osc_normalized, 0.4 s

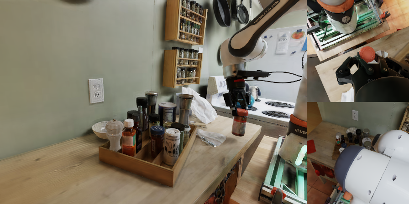R 221 9 128, -33 18 -93, 43 90 2, 56. Camera 59 753 327, 66 -71 -24, -73 -69 3

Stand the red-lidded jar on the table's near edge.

[-0.001, -0.001, -0.079, 0.000, 0.000, 0.000, 0.65]
